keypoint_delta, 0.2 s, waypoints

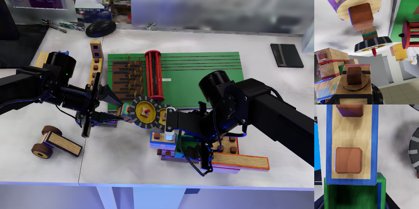R 107 619 307, -40 92 1, 8 3 100, 52. L -63 598 391, 88 48 2, 11 -23 97, 31. Camera 700, 4 82 57, 100 -5 0

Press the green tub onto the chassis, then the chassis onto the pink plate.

R521474494462481565468481481 L499495500506484477510482543
